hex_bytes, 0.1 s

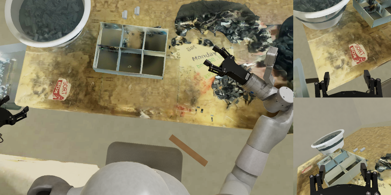R 219 790 310, -82 -8 57, 50 37 78, 71. L -437 827 153, 37 59 72, 89 1 -46, 71. Camera 958, 0 98 21, 100 0 0

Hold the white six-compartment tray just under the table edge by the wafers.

7C77AC9AE8A47677DB000800800800800800800000
